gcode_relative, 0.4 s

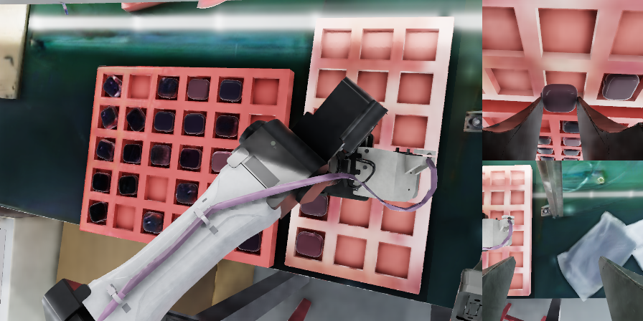R 269 -252 307, 82 -1 -57, -2 -100 -2, 87. L 337 -2 57, 5 -4 -100, -100 0 -5, 35. Camera 319 -169 723, 1 40 -92, 12 -91 -40

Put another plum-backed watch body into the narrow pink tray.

T2 G91 G1 X-0.4 Y0.3 Z-2.0 A0.2 B0.4 C0.0 S23.9
